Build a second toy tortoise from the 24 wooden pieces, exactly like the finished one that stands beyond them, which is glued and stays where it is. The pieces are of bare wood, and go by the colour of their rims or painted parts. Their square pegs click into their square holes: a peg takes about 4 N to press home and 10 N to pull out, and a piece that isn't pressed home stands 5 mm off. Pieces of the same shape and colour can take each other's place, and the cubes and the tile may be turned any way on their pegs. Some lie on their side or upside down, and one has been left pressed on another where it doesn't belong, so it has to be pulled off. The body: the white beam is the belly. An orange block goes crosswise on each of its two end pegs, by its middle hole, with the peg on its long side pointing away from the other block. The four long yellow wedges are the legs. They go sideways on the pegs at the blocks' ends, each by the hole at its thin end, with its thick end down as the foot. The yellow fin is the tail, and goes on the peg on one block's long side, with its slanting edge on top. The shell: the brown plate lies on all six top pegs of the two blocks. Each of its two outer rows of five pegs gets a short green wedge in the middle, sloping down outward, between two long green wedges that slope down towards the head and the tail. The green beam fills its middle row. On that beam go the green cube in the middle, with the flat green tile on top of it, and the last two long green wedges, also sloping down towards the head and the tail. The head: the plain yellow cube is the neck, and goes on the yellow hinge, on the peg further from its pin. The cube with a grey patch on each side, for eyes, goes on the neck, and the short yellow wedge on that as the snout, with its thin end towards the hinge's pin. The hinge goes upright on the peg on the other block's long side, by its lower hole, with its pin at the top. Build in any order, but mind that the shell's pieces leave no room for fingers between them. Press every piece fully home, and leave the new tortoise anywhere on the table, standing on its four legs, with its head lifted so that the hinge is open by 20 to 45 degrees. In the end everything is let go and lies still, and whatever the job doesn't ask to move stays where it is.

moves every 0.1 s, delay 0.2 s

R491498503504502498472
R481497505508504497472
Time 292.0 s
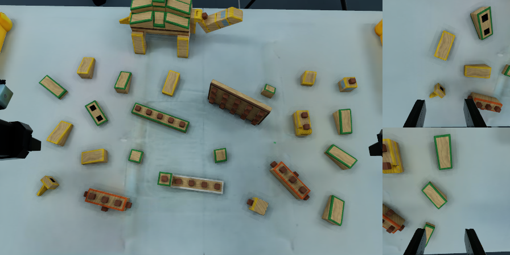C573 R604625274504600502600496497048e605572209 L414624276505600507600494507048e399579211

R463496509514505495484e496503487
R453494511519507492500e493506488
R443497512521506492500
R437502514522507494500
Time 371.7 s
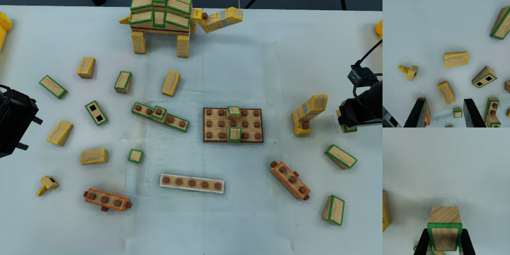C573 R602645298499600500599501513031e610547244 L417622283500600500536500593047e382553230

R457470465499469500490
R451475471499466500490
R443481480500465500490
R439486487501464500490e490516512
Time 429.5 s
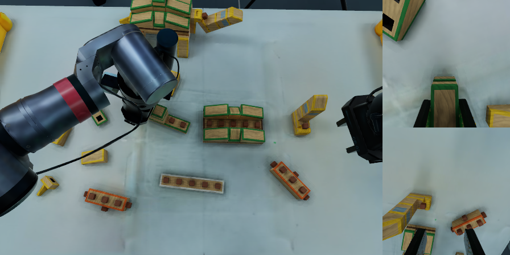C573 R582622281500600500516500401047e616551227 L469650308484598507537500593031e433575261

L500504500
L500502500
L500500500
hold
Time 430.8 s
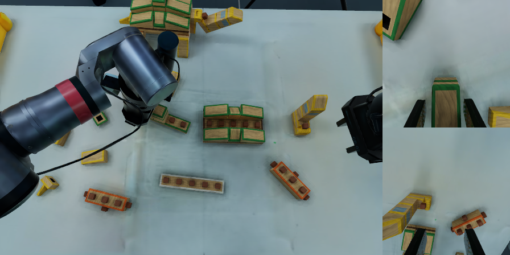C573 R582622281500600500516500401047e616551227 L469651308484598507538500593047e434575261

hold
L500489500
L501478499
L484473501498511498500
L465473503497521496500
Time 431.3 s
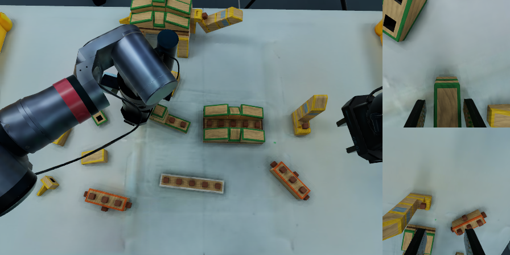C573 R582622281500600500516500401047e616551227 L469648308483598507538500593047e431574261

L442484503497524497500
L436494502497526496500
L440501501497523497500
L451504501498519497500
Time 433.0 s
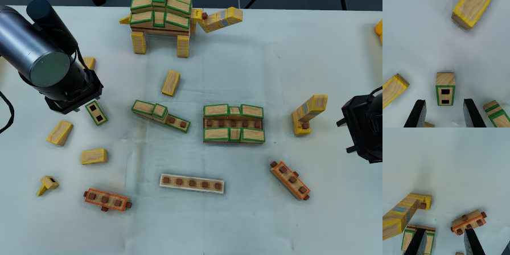C573 R582622281500600500516500401047e616551227 L435642310497600506584499555047e402564254

L501524499
L501520499
L501515499
L501509499
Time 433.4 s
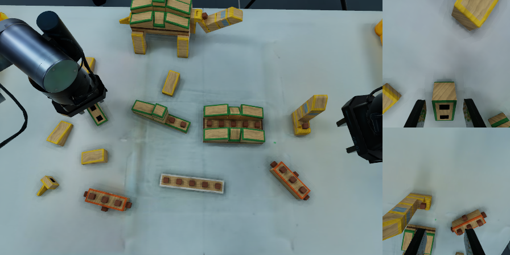C573 R582622281500600500516500401047e616551227 L435650310497600506584499555047e405566254

L500504498
L500502499
hold
hold
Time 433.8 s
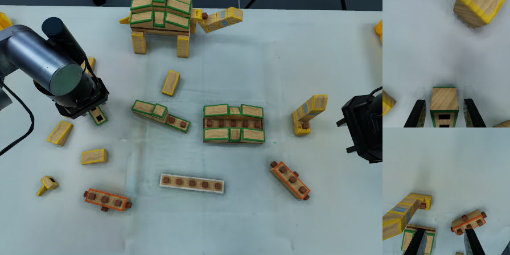C573 R582622281500600500516500401047e616551227 L435653310497600505584499555047e406568254

hold
L501500499499501500460
L500500500500501500460
L501500500500500500466
L500500500500500500469
L500500499500500500469
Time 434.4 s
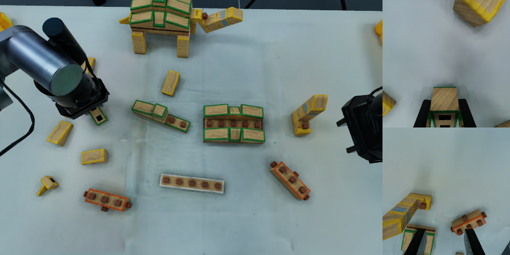C573 R582622281500600500516500401047e616551227 L435653310497600505584500554031e406568254

L500500500500500500469
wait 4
R491494498499498506500 L500490500
R482488497499497512500 L500479500
R468479495499495521500 L507468497501497494490
R457473492498493528500 L514463493502494488490
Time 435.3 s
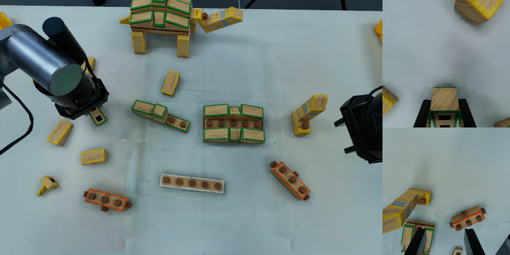C573 R579620281494600499518500402047e616551226 L435651309497600504584500554031e405567254

R447472491499493531500 L525460482503489477490
R441475491500493533500 L534458474504485469490
R437478489500493534500 L538460468501484467490
R437480490500494534500 L540464465498486467490
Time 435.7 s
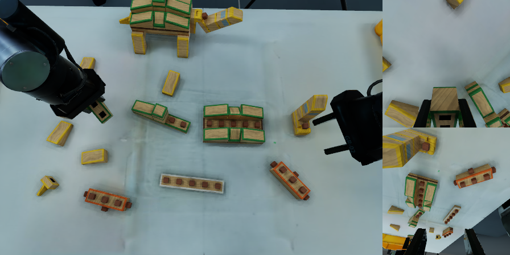C573 R559610278455589496527509404047e616553223 L444635305522597509574478564031e396563247

R436482489501494534500e472543490 L543467464497487466490e490512450
R436482489501495535500e465546491 L544468463495487466490e498519448
R439489489501496536500 L547469463494487465490
R443496491502496536500 L546469464494487464490
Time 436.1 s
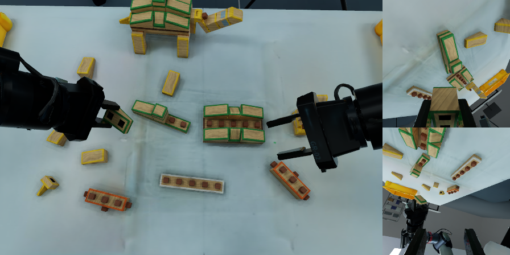C573 R533601274419558491528525408047e607567220 L462620291563576515541451577031e388564228

R452502492501498527500 L543476466493490465490
R458503493500499517500 L539482468491492466490
R470502496500500508500 L531489476491494470490
R479502497 L525494481492496475490
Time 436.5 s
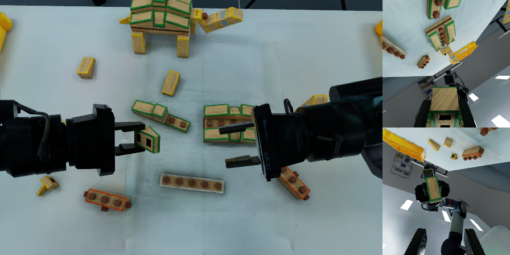C573 R511600271403519488519539410047e592582216 L480608277590539520503448585031e393574209

R491502499 L517497488495498483490
R497500499 L512498491496498488490
L506498496498499494490
L503499498
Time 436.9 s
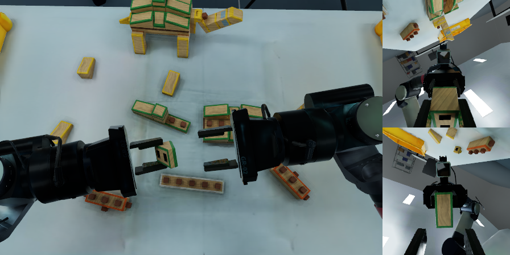C573 R504601270402514488517540410047e586585216 L489606270597512522484458590031e404582198

hold
hold
R490501499
R480503498500500499500
R475503495
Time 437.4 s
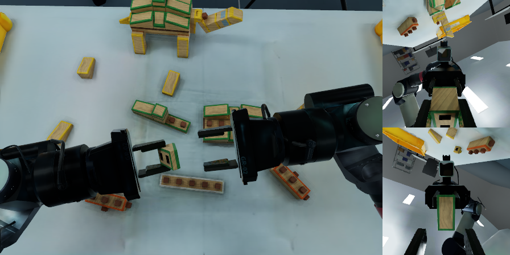C573 R504601270402515488517540410047e586586216 L490605269597509523483460590031e406583197

R475503496
R479502496
R482501497
R490501498
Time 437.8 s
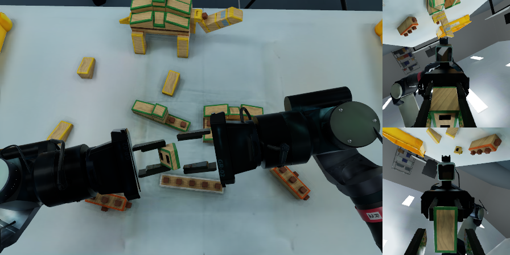C573 R495602269402515488517540410047e582587217 L490605269597509523483460590031e406583197

R496500499
hold
hold
R500500500500500499460
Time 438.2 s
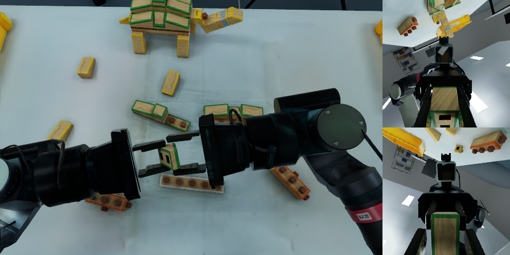C573 R491602268402515488517540410047e580588217 L490605269597509523483460590031e406583197

R500500500500500499460
R500500500501500500466
R500500500500500500470
R500500500500500500470
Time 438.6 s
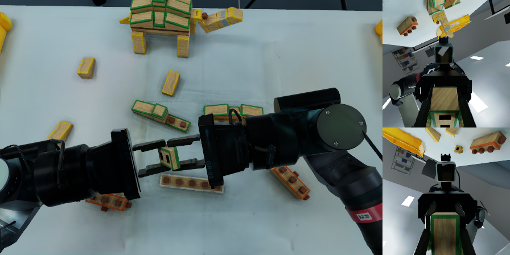C573 R491602268402516488517540410031e580588217 L490605269597509523482460590031e406583197

R500500500500500500470
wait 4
L500500500500500500517
L500500500500500500517
L500500500500500500515
hold
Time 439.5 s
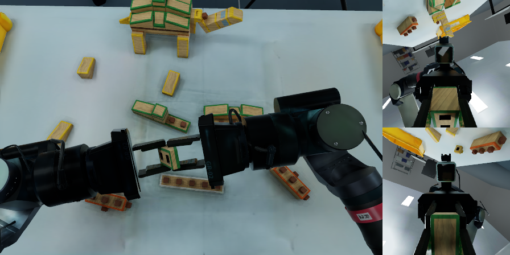C573 R491602268402516488517540410031e580588217 L490605269597509523483460590038e406583197

hold
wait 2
L490500498
L481499495
L469500499503501511500
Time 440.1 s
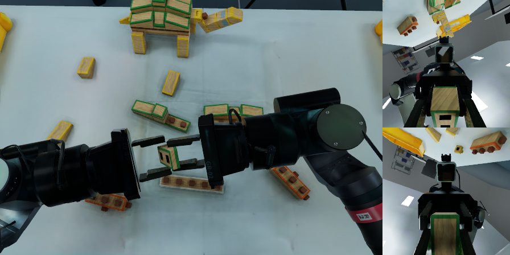C573 R491602268402516488517540410031e580588217 L490605269597508522483460590047e405582197

L463499503506502521500
R510498501 L456498508510505530500
R520497503 L452500509510508535500
R520500507510499497490 L447505512510512536500
